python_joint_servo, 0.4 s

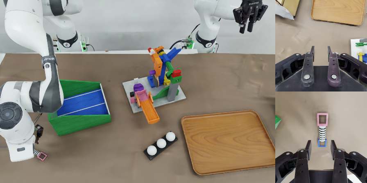R joints 4 40 -4 -73 -10 106 -54, 706 -437 65, -12 -21 -97, 87 -50 0, 42. L joints -33 -59 12 -144 22 103 -35, 333 421 340, 33 10 -94, 25 -97 -1, 31. Camera 1030 -45 896, -58 3 -82, 2 100 2
right.servo_j([0.071, 0.704, -0.078, -1.274, -0.170, 1.850, -0.948])
right.gripper.move(0.042)
left.servo_j([-0.581, -1.035, 0.209, -2.513, 0.383, 1.795, -0.616])
left.gripper.move(0.031)

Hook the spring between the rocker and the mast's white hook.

right.servo_j([0.067, 0.716, -0.071, -1.260, -0.187, 1.844, -0.939])
right.gripper.move(0.041)
left.servo_j([-0.581, -1.046, 0.209, -2.520, 0.383, 1.797, -0.615])
left.gripper.move(0.032)
